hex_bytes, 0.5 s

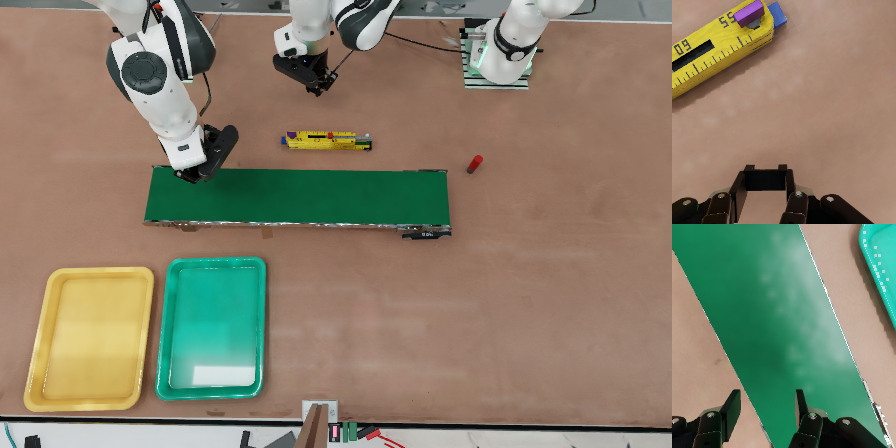R -298 873 428, 0 100 0, -44 0 -90, 50. L -50 956 724, -1 100 0, -86 -1 51, 36. Camera 1036, 1 95 32, 100 -1 0

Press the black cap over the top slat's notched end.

8008008008008008007188C351F7C87FB7FBC7FFFF
